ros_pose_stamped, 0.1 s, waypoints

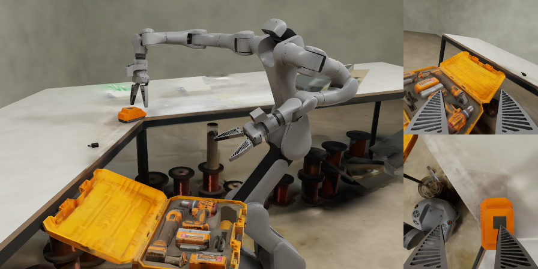R 537 -473 1135, 11 15 -98, 39 -92 -9, 118. L 348 249 1128, 92 -2 -40, 11 -95 31, 119. Camera 962 1690 1760, -32 -88 -34, -94 34 0
right_pose: {position: {x: 0.5370, y: -0.4728, z: 1.1348}, orientation: {x: -0.976, y: -0.196, z: -0.068, w: 0.062}}
right_gripper: {position: 0.1178}
left_pose: {position: {x: 0.3481, y: 0.2489, z: 1.1285}, orientation: {x: 0.825, y: 0.133, z: 0.540, w: 0.098}}
left_gripper: {position: 0.1189}

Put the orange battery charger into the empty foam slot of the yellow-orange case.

right_pose: {position: {x: 0.5558, y: -0.5022, z: 1.1531}, orientation: {x: -0.983, y: -0.182, z: -0.037, w: 0.006}}
right_gripper: {position: 0.1188}
